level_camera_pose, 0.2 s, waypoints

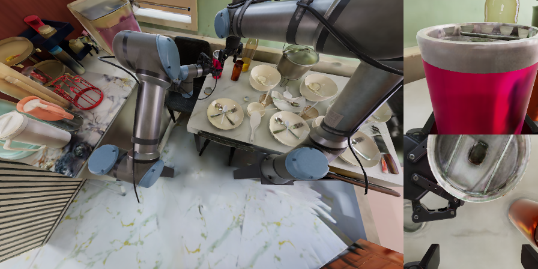R 161 494 680, 0 100 -1, 88 0 48, 87. L 114 572 766, 79 28 55, 57 0 -82, 81. Camera 648, -1 92 38, 100 1 0
R540623420500600499588500548087 L528643442579528555557500418081

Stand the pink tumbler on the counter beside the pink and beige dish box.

R542624417500600500588500548049 L528641442577528557559500420067
